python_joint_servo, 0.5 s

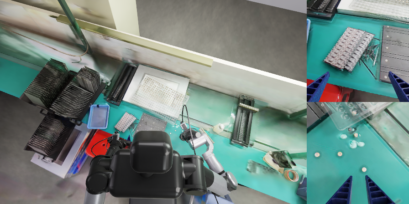R joints 12 -47 13 -123 -37 59 -93, 279 -265 45, 42 23 -88, 51 -86 2, 24. L joints 50 18 -13 -141 11 29 92, 238 212 125, 79 -14 -59, -15 -99 3, 103. Camera 20 -39 1330, 38 1 -93, 1 -100 -1
right.servo_j([0.206, -0.824, 0.226, -2.150, -0.647, 1.031, -1.628])
right.gripper.move(0.024)
left.servo_j([0.864, 0.320, -0.221, -2.463, 0.186, 0.501, 1.603])
left.gripper.move(0.103)

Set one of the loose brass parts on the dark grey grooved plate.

right.servo_j([0.096, -0.842, 0.268, -2.051, -0.709, 1.081, -1.677])
right.gripper.move(0.023)
